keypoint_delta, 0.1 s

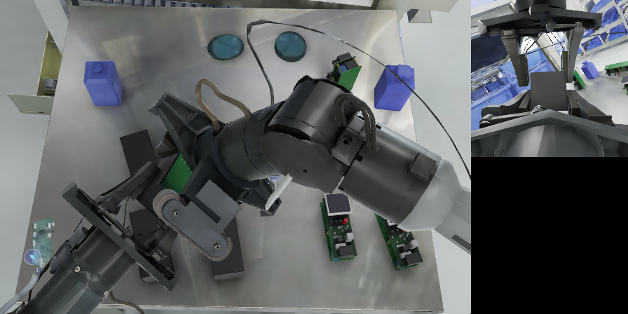R -44 506 216, -48 85 23, 70 53 -48, 48. L -71 529 195, 62 -2 79, 65 58 -49, 41. Camera 712, 2 91 41, 100 -2 0

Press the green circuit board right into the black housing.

R504496501498500502505504498 L498503501472476522524524482
